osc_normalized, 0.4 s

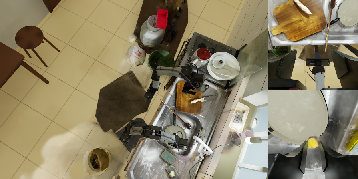R 381 -114 16, 26 2 -97, 3 -100 -1, 31. L 270 271 355, 48 0 -88, 1 -100 0, 87. Camera 111 -330 1638, -16 28 -95, 87 49 0

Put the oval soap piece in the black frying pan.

[0.031, 0.113, -0.307, -0.006, -0.042, 0.071, 0.44, 0.000, 0.000, 0.000, 0.000, 0.000, 0.000, -1.00]
